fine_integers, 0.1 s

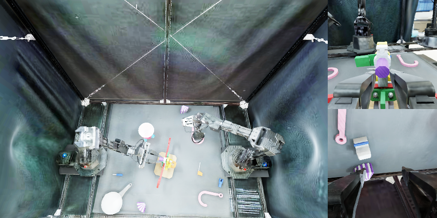R 229 -141 136, 24 30 -92, -23 94 25, 55. L -12 23 134, -23 -97 -1, -97 23 0, 19. Camera -219 16 1240, 44 -1 -90, 1 -100 1
22868,-14120,13645,-2759,28236,4128,5479,-1178,2310,13390,10471,-13177,10329,1920

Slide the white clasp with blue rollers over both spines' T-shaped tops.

24714,-15425,11791,-3391,28419,2448,5574,-983,2116,13412,10512,-13160,10407,640
